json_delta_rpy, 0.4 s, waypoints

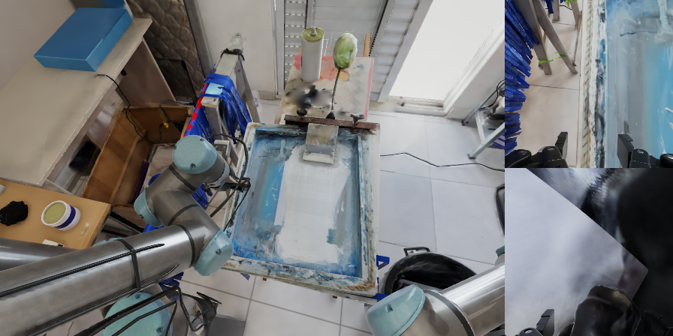R 253 -456 -518, 0 -13 -99, -40 91 -12, 88. L 388 239 71, 26 1 -97, 6 -100 0, 53. Camera 75 0 752, 48 24 -84, 25 -96 -13

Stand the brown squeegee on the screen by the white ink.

{"right": {"position": {"x": 39.0, "y": -70.7, "z": 121.6}, "rotation": {"roll": 1.9, "pitch": 0.3, "yaw": 0.0}}, "left": {"position": {"x": 0.1, "y": 0.0, "z": 0.0}, "grip": 0.60}}
